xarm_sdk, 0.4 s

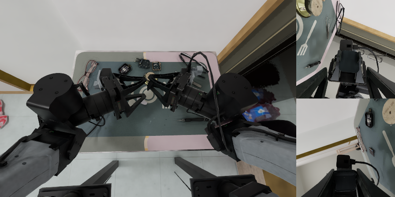R 323 -14 122, 52 83 -18, -31 0 -95, 33. L 300 23 127, 40 -89 -20, 40 -3 92, 60. Camera 171 20 453, 30 -5 -95, -5 -100 4
right.set_servo_cartesian([323.0, -13.7, 122.4, -100.4, 15.0, -34.8])
right.set_gripper_position(283)
left.set_servo_cartesian([300.2, 22.6, 127.1, 102.5, 20.2, 28.8])
left.set_gripper_position(520)

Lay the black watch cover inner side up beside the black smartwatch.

right.set_servo_cartesian([319.7, -13.4, 116.1, -111.5, 11.1, -32.3])
right.set_gripper_position(254)
left.set_servo_cartesian([270.5, 111.5, 144.8, 113.8, 18.6, 26.4])
left.set_gripper_position(527)
